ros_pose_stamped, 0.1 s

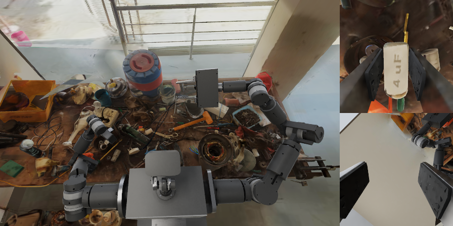R 381 -74 625, 11 98 -17, -66 -6 -75, 55. L 399 395 109, 7 1 -100, -63 -77 -5, 27. Camera -109 -31 1226, 53 1 -85, -3 -100 -3
right_pose: {position: {x: 0.3810, y: -0.0736, z: 0.6248}, orientation: {x: -0.702, y: 0.304, z: 0.186, w: 0.616}}
right_gripper: {position: 0.0555}
left_pose: {position: {x: 0.3992, y: 0.3945, z: 0.1087}, orientation: {x: -0.941, y: 0.337, z: -0.030, w: 0.017}}
left_gripper: {position: 0.0271}

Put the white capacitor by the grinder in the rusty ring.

right_gripper: {position: 0.0558}
left_pose: {position: {x: 0.4002, y: 0.3993, z: 0.1055}, orientation: {x: -0.941, y: 0.338, z: -0.034, w: 0.010}}
left_gripper: {position: 0.0000}
